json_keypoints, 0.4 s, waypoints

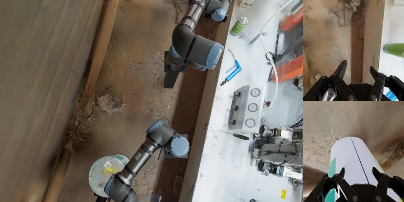R -538 -659 -407, 13 68 -72, -87 42 24, 88. L 244 542 137, 0 0 -100, 97 -22 0, 87. Camera -165 -284 1435, 0 20 -98, 100 2 0
{"right": {"points": [-553.2, -740.1, -320.0, -491.1, -681.3, -419.9, -585.2, -636.0, -393.7]}, "left": {"points": [245.0, 542.6, 257.2, 296.5, 530.3, 137.0, 192.4, 554.2, 137.4]}}

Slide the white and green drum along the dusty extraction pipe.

{"right": {"points": [-557.0, -744.6, -321.4, -495.1, -685.9, -421.5, -589.0, -640.5, -395.2]}, "left": {"points": [245.0, 542.8, 257.3, 296.9, 530.5, 137.1, 192.0, 554.5, 137.6]}}
